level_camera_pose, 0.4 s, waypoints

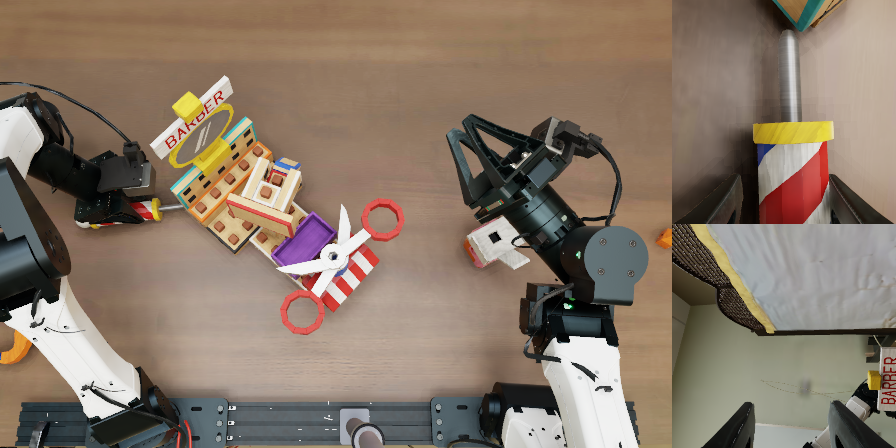R 144 549 270, -67 -20 72, -23 97 6, 38. L -314 875 297, 49 86 -12, 9 -18 -98, 41. Camera 896, 1 96 29, 100 -1 0
R536637317433480572477597506038 L421719324549586488509482402041

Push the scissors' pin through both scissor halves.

L424718318552583479509470405042
